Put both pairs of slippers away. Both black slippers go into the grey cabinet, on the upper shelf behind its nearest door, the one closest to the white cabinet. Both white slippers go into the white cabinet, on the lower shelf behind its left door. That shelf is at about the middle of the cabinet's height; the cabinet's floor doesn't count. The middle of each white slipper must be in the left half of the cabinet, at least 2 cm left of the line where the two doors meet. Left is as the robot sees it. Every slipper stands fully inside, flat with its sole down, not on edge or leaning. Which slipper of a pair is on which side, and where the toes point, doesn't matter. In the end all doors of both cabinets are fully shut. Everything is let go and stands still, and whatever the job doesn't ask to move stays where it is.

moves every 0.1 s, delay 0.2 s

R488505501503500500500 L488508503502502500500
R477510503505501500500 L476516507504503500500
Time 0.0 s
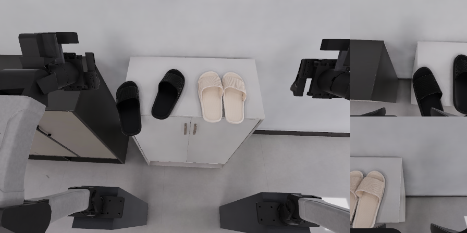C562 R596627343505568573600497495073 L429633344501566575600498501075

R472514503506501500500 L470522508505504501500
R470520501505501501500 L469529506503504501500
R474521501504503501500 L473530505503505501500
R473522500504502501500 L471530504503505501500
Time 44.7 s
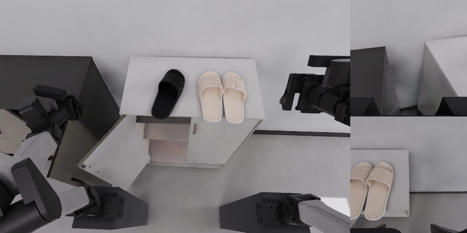C562 R587631334504568573600499495073 L407674351519536591598500480029

L524493510503497501500
L526493511505497501500
L534493512505498501500
L529494510505499500500
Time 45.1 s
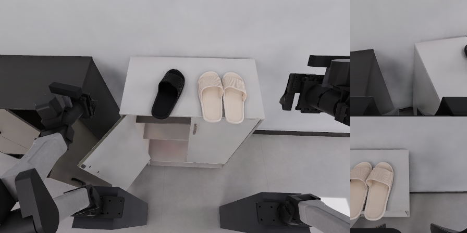C562 R587631334504568573600499495073 L418673353520536591598501478029

L526493511506498500500
L528494512506498500500
L535495513506498500500
L531496511505499500500
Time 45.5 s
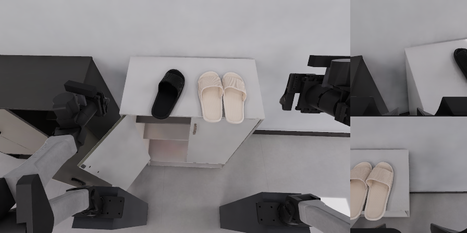C562 R587631334504568573600499495073 L430672356522532592597502476029

L529502511504499500500
L529506510504499500500
L535509510504500500500
L531508508503501500500
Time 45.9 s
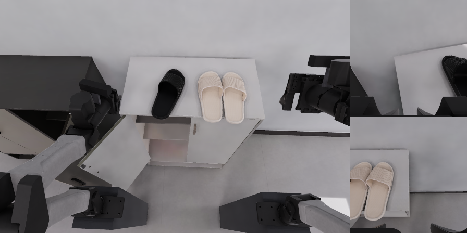C562 R587631334504568573600499495073 L441670358525527593596503474029

L530505510504499500500
L531503512506498499500
L538503514507499499500
L532501513507499499500
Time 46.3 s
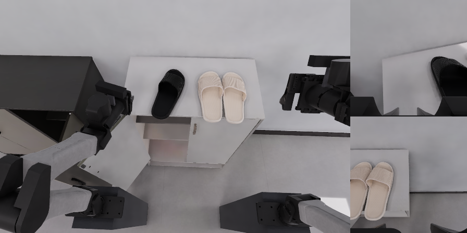C562 R587631334504568573600499495073 L454673360527525593596505471029

L526498515508498499500
L522494517509497498500
L523494518509498498500
L521495516508499498500
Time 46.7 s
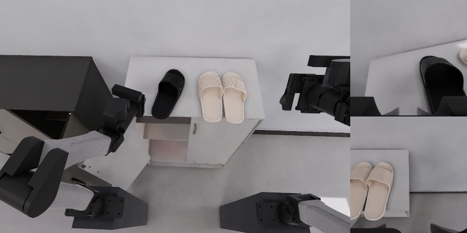C562 R587631334504568573600499495073 L464677361528523593595506470029

L517494515507499498500
L515494513507499498500
L514494512506500498500
L514496511505500499500
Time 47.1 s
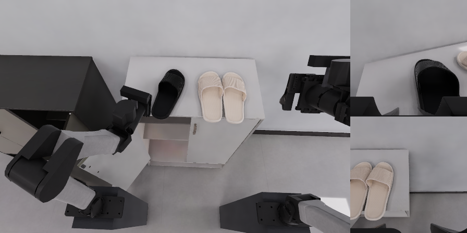C562 R587631334504568573600499495073 L469679363528519594595507470029

L513497510504500499500
L512496510504500499500
L511497509503500499500
L509498508
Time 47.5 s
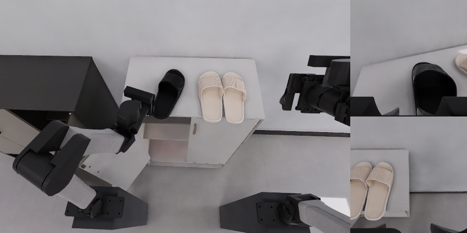C562 R587631334504568573600499495073 L473679364528516595595507471029

L508498508
L507499507
L506499507
L506499506
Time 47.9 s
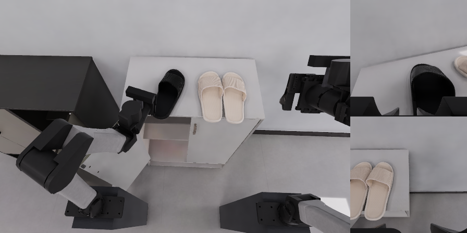C562 R587631334504568573600499495073 L474678365528515595595507471029

L506499506
L506499506
L505499505
L503499503
L502499501
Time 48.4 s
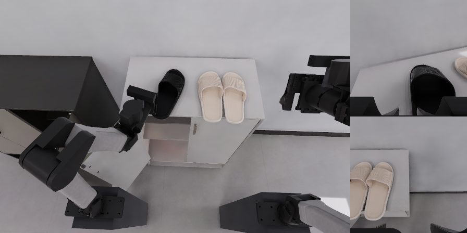C562 R587631334504568573600499495073 L475678366528514595596507471029

hold
hold
hold
hold
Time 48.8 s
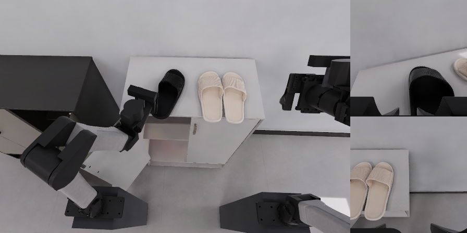C562 R587631334504568573600499495073 L476678367528513595595507471029

L503504509
L507508518500501501500
L509510524
L508510525
L506506522
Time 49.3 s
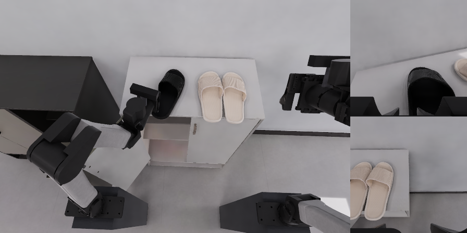C562 R587631334504568573600499495073 L478680370528513595595507471029

L504503520
L501502519
L501502519
L500503516
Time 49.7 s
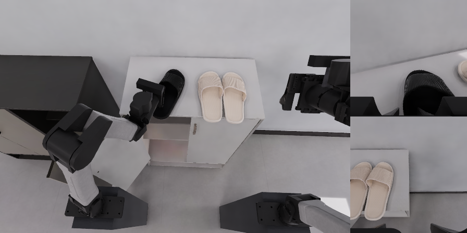C562 R587631334504568573600499495073 L481682377528513595595507471029

L499505511
L497507505498501502470
L496509502497500502470
L496509500497500502483
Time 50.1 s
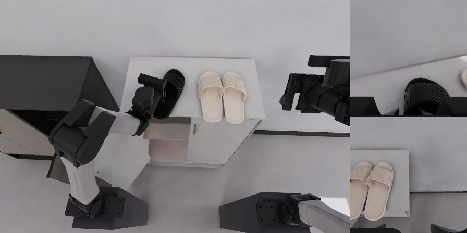C562 R587631334504568573600499495073 L483681382528510595595506471023

L497508499497501502500
L497508499497501502500
L497507499498501502500
L497507499498501502496
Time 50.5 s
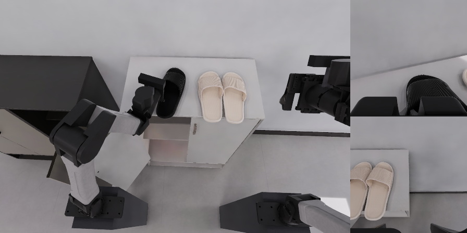C562 R587631334504568573600499495073 L483681383528510595595506471004

L497507499498500502496
L496504498496500502496
L496502497495500503496
L494490493495500503496
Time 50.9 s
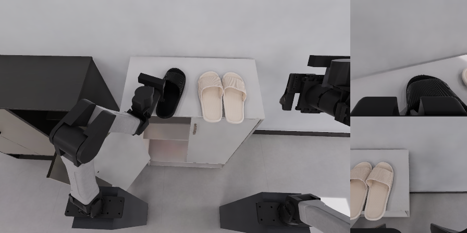C562 R587631334504568573600499495073 L483681383529511595595506470004

L492478488494499503496
L489455481498499502496
L488434477502499499496
L491439483506499497496
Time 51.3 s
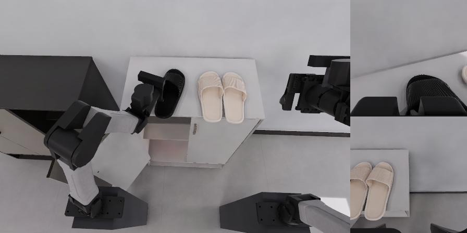C562 R587631334504568573600499495073 L481680381529517594595508469004

L495454491507500496496
L498478496505500498496
L498492497
L499490498503499499496
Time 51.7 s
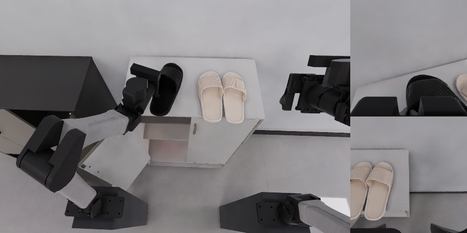C562 R587631334504568573600499495073 L479666377529515594595508469004

L499487499504499498496
L500486499504499497496
L500486499505500497496
L500484500505500497496
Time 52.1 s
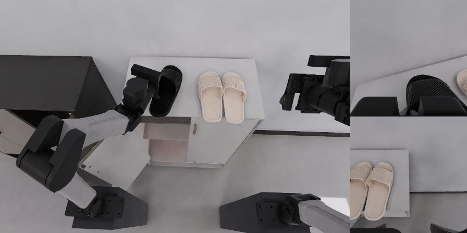C562 R587631334504568573600499495073 L479668376529518594595508469004

L501484501505500497496
L502485502504500498496
L502490502503500498496
L501495501
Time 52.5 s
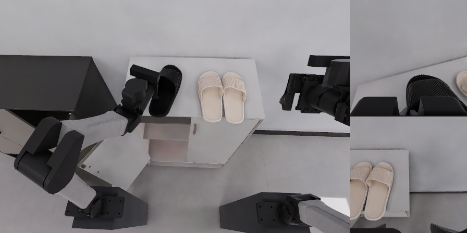C562 R587631334504568573600499495073 L478666376529516594595508469004

L501499501
hold
hold
L487502494498500501496
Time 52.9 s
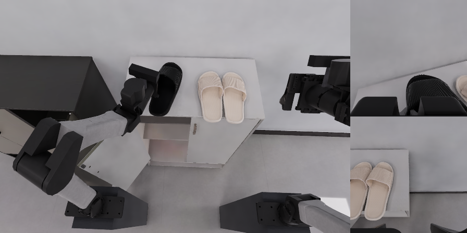C562 R587631334504568573600499495073 L479664376529513595595508470004

L473503488497501501496
L462506482495501502496
L456510480493501502496
L460515479492502503496
L463520477491503504496
L476522481491504504496
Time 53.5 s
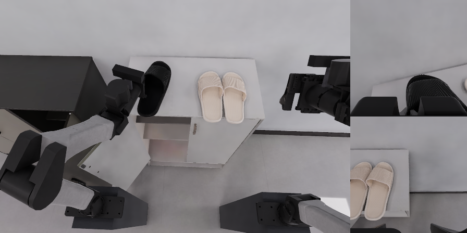C562 R587631334504568573600499495073 L468660374526512596596506473004

L476523480491504504496
L473522479491504503496
L465522475490503503496
L474520481491502503496
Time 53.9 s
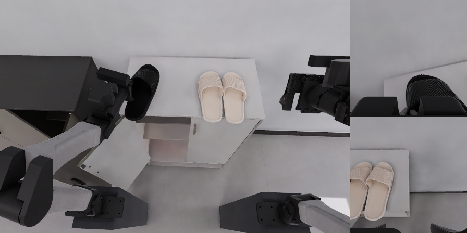C562 R587631334504568573600499495073 L455661369526514596596506473004

L477520480491503502496
L476523478491504502496
L469525474490504502496
L475523479491502502496
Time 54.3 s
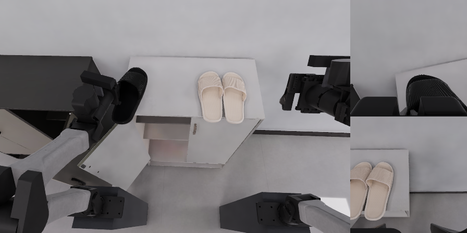C562 R587631334504568573600499495073 L444660365524516596596507475004

L478522479491503502496
L478523478491504501496
L471525474490504501496
L477524479491503501496
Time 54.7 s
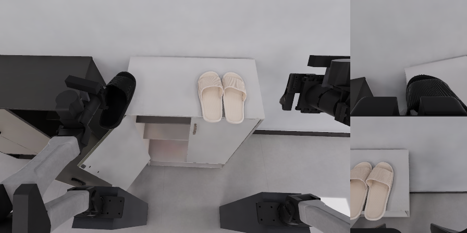C562 R587631334504568573600499495073 L433661360522517596597508477004

L481524478491504500496
L481524476491504500496
L473524473491503499496
L480522478492503499496
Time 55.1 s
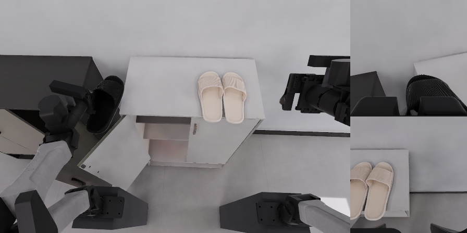C562 R587631334504568573600499495073 L422662356519519596597509479004

L483523478492504499496
L483524477492504498496
L476524473493503498496
L482522478493503498497
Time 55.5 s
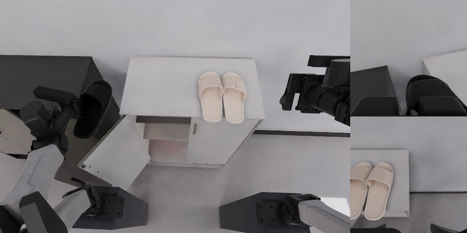C562 R587631334504568573600499495073 L410662351516520597598510482004

L485522478494504497496
L484522478494504497496
L477523475494503497496
L483523480494502496496
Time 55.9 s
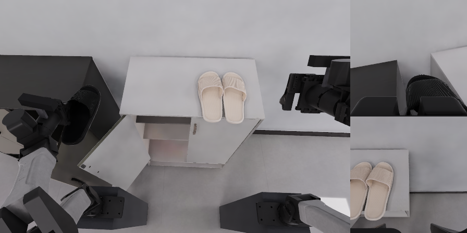C562 R587631334504568573600499495073 L399663345512521597598512485004

L485523481494503495496
L482521481495503495496
L474521478496502496496
L479517483497502496496
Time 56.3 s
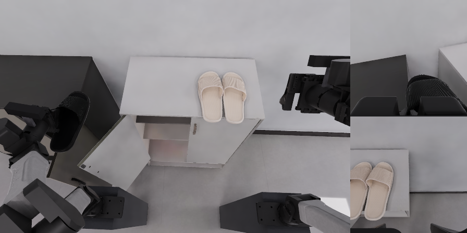C562 R587631334504568573600499495073 L390666339508522597598514489004

L481514485498503497496
L480513485499503497497
L473515482500502496496
L478515485499501496497
